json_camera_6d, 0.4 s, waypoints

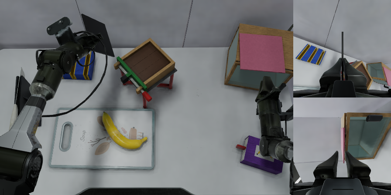R 381 -50 910, 10 -87 49, 0 49 87, 19. L -174 -181 881, 21 -42 88, 87 -33 -37, 5. Camera 999, -2 -41 -91
{"right": {"position": [0.381, -0.050, 0.910], "rotation": [0.995, 0.087, -0.055, 0.005, 0.489, 0.872], "gripper": 0.019}, "left": {"position": [-0.174, -0.181, 0.881], "rotation": [-0.451, -0.843, -0.294, 0.867, -0.334, -0.371], "gripper": 0.005}}

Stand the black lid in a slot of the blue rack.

{"right": {"position": [0.381, -0.050, 0.910], "rotation": [0.995, 0.088, -0.055, 0.005, 0.490, 0.872], "gripper": 0.020}, "left": {"position": [-0.219, -0.177, 0.905], "rotation": [-0.116, -0.980, -0.164, 0.988, -0.098, -0.117], "gripper": 0.000}}
